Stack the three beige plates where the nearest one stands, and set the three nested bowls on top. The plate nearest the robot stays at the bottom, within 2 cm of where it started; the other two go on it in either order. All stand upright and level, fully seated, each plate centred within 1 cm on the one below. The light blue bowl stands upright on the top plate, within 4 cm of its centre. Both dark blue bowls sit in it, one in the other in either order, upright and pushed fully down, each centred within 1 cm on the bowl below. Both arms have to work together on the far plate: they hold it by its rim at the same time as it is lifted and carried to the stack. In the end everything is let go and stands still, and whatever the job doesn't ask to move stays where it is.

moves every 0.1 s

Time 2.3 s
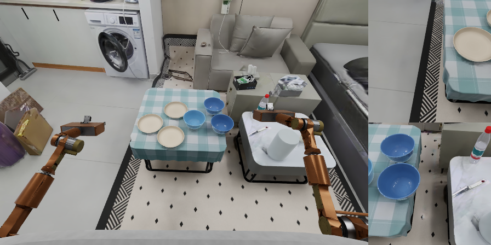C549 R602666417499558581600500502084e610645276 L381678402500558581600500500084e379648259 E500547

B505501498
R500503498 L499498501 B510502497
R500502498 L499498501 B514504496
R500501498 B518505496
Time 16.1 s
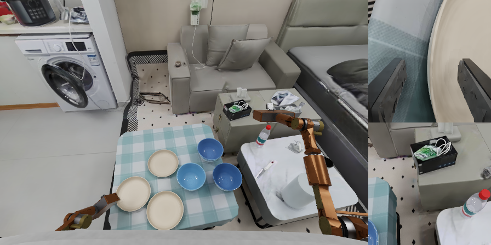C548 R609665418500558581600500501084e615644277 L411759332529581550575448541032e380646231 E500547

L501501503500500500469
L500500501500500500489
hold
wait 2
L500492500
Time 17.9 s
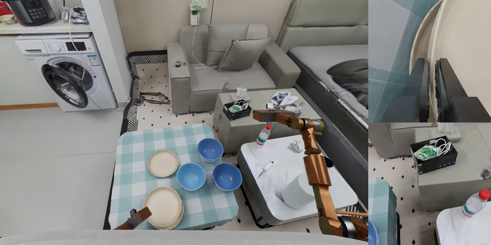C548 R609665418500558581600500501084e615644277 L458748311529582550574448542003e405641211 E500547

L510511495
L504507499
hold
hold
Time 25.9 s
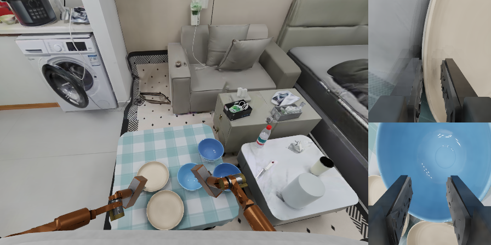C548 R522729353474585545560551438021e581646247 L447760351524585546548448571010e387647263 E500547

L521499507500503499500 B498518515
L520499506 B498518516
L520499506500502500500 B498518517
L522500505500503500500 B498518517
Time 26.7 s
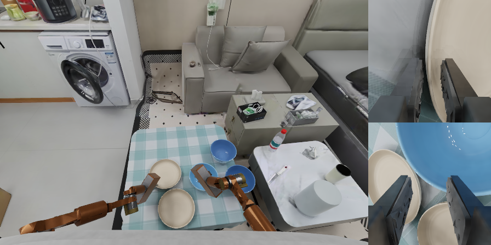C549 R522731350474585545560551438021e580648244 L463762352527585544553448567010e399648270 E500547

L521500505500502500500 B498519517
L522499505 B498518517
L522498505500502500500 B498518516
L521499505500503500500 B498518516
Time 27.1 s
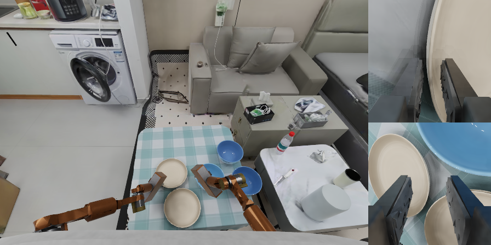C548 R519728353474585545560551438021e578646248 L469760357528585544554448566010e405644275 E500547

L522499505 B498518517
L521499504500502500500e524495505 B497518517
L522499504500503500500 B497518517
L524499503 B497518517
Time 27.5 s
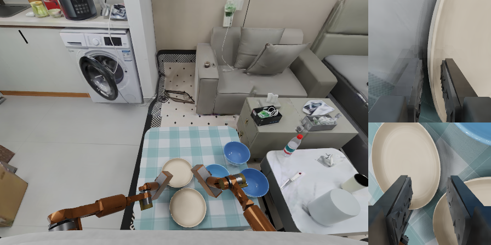C548 R521728352474585545560551438021e580646246 L480760357529586542557449565010e417641277 E500547

L522499504500502500500 B497518517
L514498502 B498514513
L504498501 B498509508
hold
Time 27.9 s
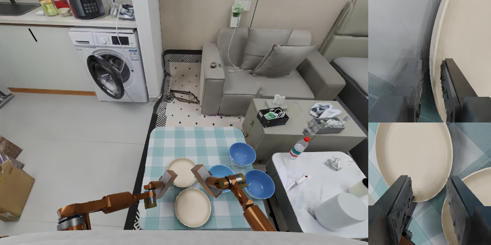C548 R524730351474585545560551438021e583648246 L488761357530586542558448563010e425642279 E500547

hold
hold
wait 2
R500508500 L498500502501502500500
R501517500 L497500503501505500500
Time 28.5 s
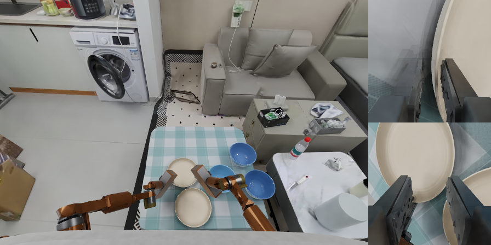C548 R524733351474585545560551438021e584648247 L488762357531585542559448562010e425642279 E500547

R502532499501502499500 L498500502500503500500
R503542500e513503521
R499538504e513503530
R497530511
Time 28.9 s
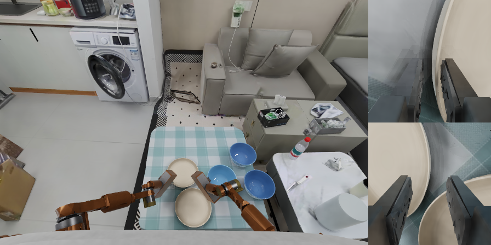C548 R525749351476585546560550438021e586649255 L488762357532585541560448560010e424642280 E500547

R494526516
R492526516 Le495499505
R494518513 Le495499505
R495511509
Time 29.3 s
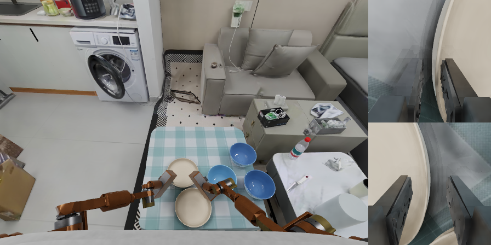C548 R518753356476585546559551437021e577641267 L483756357532585541561448560010e417636281 E500547

R496510507
R497509506
R498504505501500500479 L499501500500500500490
R499501502501501500479 L499501500500500500490
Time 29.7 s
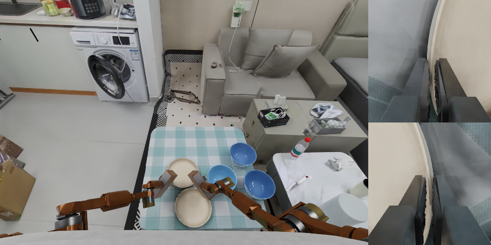C548 R517756358476585547559551438003e575639273 L483756357533585541561448559002e418636281 E500547

Re504501504
Re505501504
hold
hold
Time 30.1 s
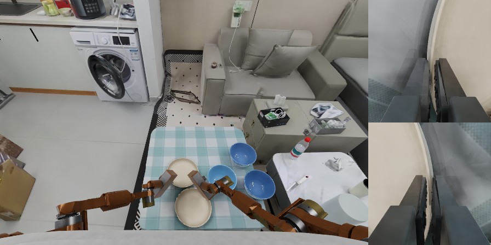C548 R517756359476585548559551438002e575639274 L483756358533585541562448559002e417636282 E500547

hold
hold
R500491500 L500491500
R500483500 L500483500
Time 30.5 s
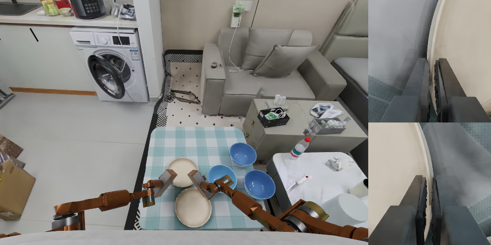C548 R517754358477585547559551437002e576639273 L483755358533585541562448559002e415637282 E500547

R502472494 L499473494
R504465485500501500499 L501465488500501500499
R508475467500504500499 L504476471501504500499
R512491449500505499499e516508444 L509490458501506500499e477507479
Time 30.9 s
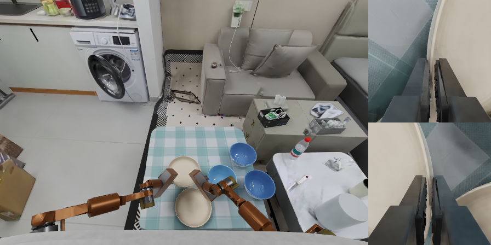C548 R519742349478585549557551436002e581643253 L485742350534585541563447557002e400641275 E500547

R513497439501506500499e516504438 L512499446500507500499e483507475
R515500434501507500499 L513501443501507500499
R514502431501507500499 L514502440501507500499
R514502431501507500499 L514503440501507500499
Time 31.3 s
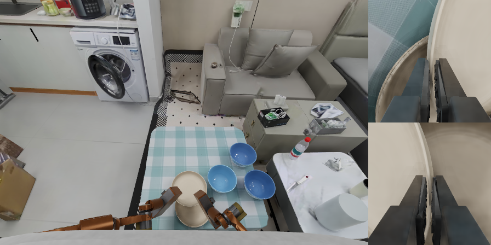C548 R524742322483584552550553431002e584643226 L491742326539584538569446549002e396643263 E500547

R511502442501505500499e508489451 L512503450501506501499
R509502452500504500499e511491465 L511502459501505500499
R506507473 L506507477e499500496
R501511488 L502512490e502499506
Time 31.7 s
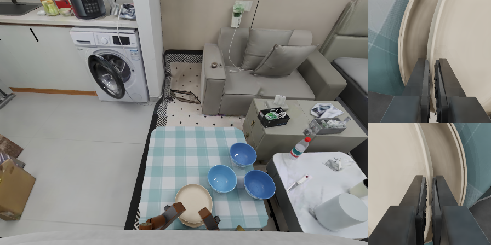C548 R528744305486584553547553429002e586639212 L494744311541584536571446545002e395644255 E500547

R499507496 L501506498
R499501499e506503504
Re506503504
hold
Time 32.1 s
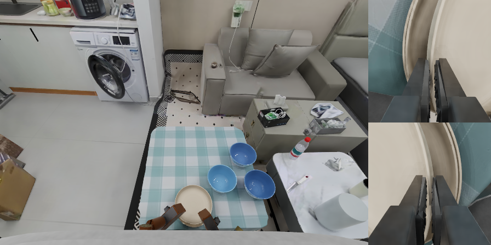C548 R528745305486584553547553429002e587640213 L494745310541584537571446545002e396644256 E500547

hold
hold
R499505498 L501505499
R500509496 L501509497
R500510497 L502510497
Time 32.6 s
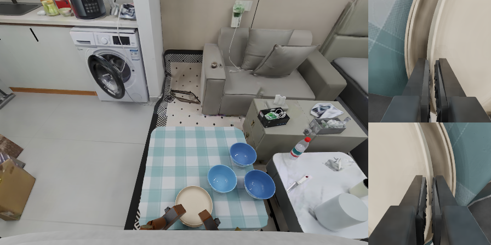C548 R528747304486584553546553429002e587640214 L495748310541584537571446545002e397644256 E500547

R500510499e508505512 L501510499e505499509
R500506500500500500520e512506512 L501506500500500500520e500499512
R501501501501500500520 L500502501500500500520
R500500500501499499507 L500500500500501501507
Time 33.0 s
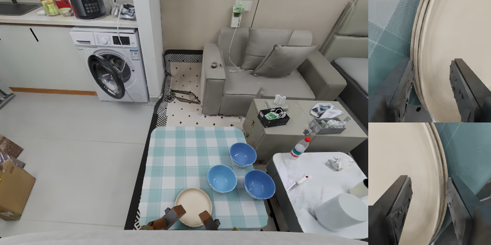C548 R529750304487583553545553428021e589641216 L495750310541584537571446545022e398644258 E500547

Re504502504
Re505502504
hold
hold
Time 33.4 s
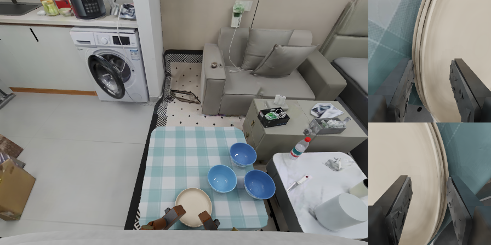C548 R528750304487583554546553429021e590642217 L495750310540584536571446545022e398644258 E500547

hold
hold
R501494496 L496493497
R502488492 L494486494
R508481495499500500513 L485476490
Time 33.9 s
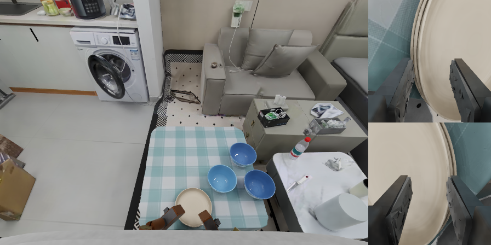C548 R528746304486583554545554429021e591641215 L494747309540584537571446545022e395644258 E500547

R514478497498499499513e529501497 L478468487
R526480513497498498500e541507515 L463463487
R535484528495496497500 L453461488
R542482539494495496500 L447462489
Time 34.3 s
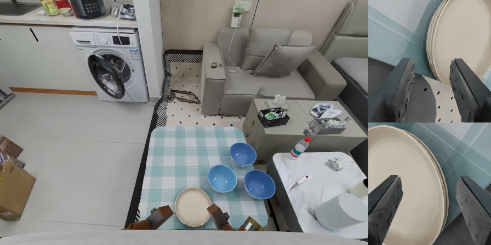C548 R540738309487587547551547427034e608643221 L478729304541584537571446544022e371642253 E500547

R544481541494495496500 L447462490
R546480543494495495500 L450464491
R546481542494495495500 L453466492
R544481542494495496500 L467476494e468486484
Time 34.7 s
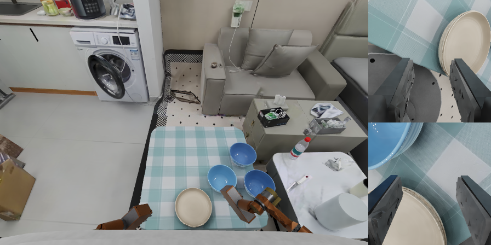C548 R559730326490592537559536428034e623644238 L459714301541584537571446545022e351635249 E500547

R543482540494496496500e524496537 L479487496e482491486
R532490533496497497500e513497528 L492494497
R522499525497498498500 L497499498
R510508516
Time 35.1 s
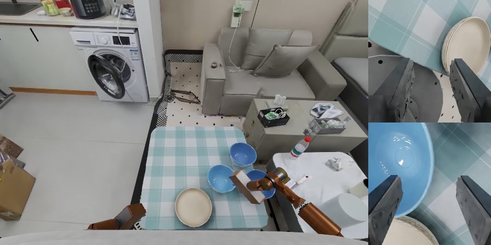C548 R571727339492594532563530428034e629642249 L454712300540584537571446545022e347633246 E500547

R504514510
R501508505
hold
hold
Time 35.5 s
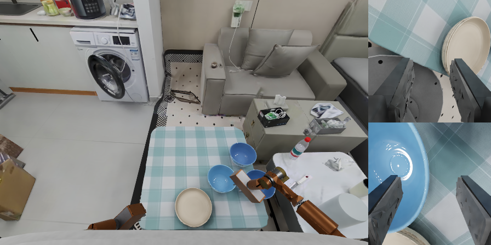C548 R573730340493595531563529428034e628643252 L454712300540584537571446545022e347633246 E500547

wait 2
R496506501
R492512503
R493518505
R496521507
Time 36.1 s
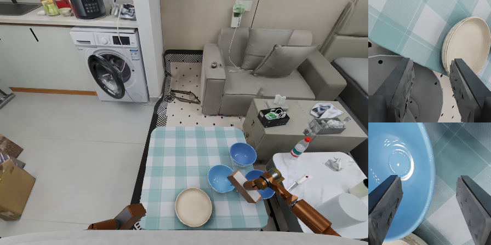C548 R570736342492595531563529428034e626643254 L454712300540584537571446545022e347633246 E500547

R497518507
R498513505
R499507503500500500466
R500502501500500500466
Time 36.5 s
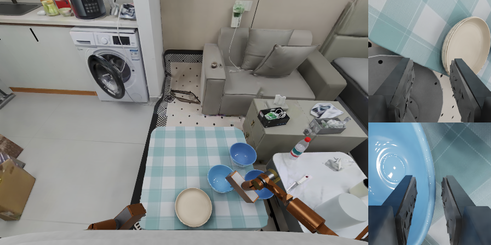C548 R570741343493595531563529428008e623644256 L454712300540584537571446545022e347633246 E500547

R500495500500500500485
R500490500
R499481500
R500473501
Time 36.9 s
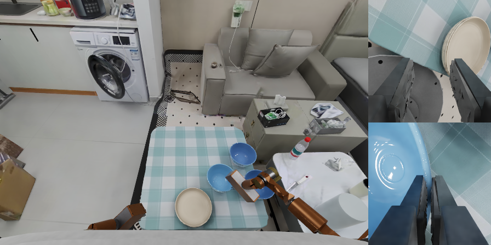C548 R569735342493595531564528429001e624643255 L454712300540584537571446545022e347633246 E500547

R501479500
R501486500
R500494500
Re497501497
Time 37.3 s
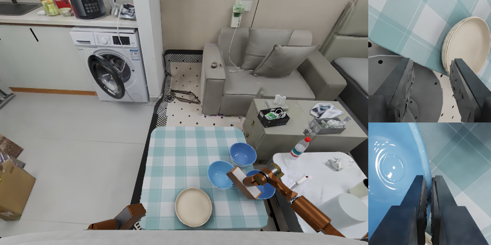C548 R569730344492595531564529429001e626643255 L454712300540584537571446545022e347633246 E500547

Re496501497
hold
hold
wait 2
R494498494
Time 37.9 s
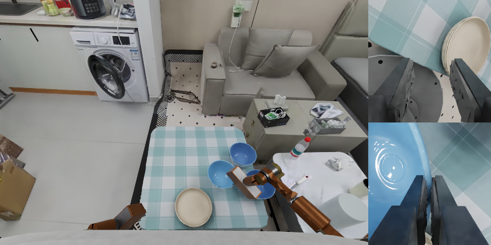C548 R569729344493595531564529428001e625643255 L454712300540584537571446545022e347633246 E500547

R488497489
R473494477
R462491466
R455492460
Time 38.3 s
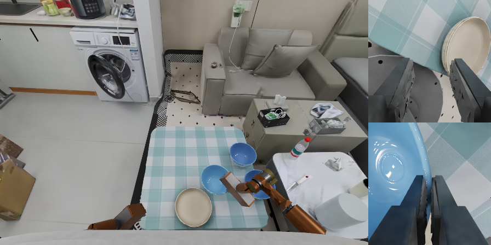C548 R557726333493595532564529428001e618645247 L454712300540584537571446545022e347633246 E500547

R451493457
R449495457
R451498457e464501471
R458503464e470500478
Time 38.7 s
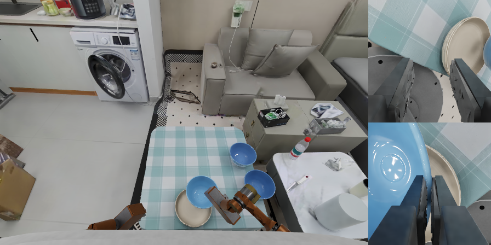C548 R536725315492595531564529429001e605646237 L454712300540584537571446545022e347633246 E500547

R468509473
R482518485
R492525494
R498521499
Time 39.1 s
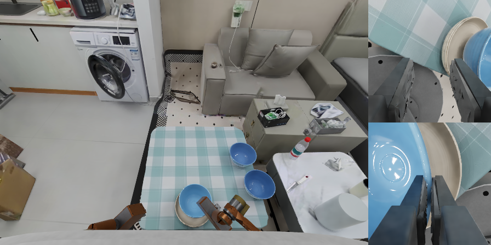C548 R530733309493595531564528428002e600646235 L454712300540584537571446545022e347633246 E500547

R500515500e505501511
R499507500500500500521e507501512
R501502502500499500521
R501500501500500500507
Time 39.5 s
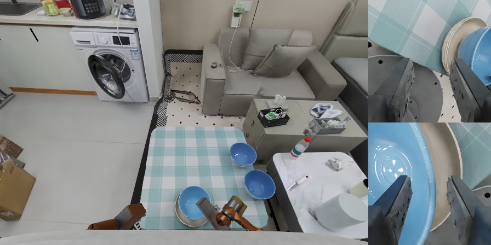C548 R529736309492595531564529428022e601646238 L454712300540584537571446545022e347633246 E500547

hold
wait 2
R501493497
R501485495
R509480497500500500512
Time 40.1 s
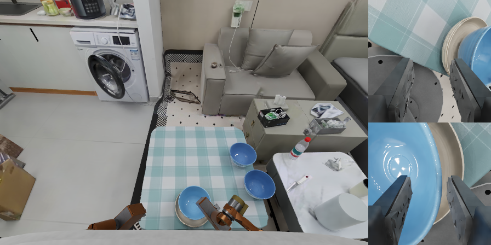C548 R529731309492595531564529429026e603646237 L454712300540584537571446545022e347633246 E500547

R521479497500500500512
R540488505e536497498
R553497512e544496501
R564499516
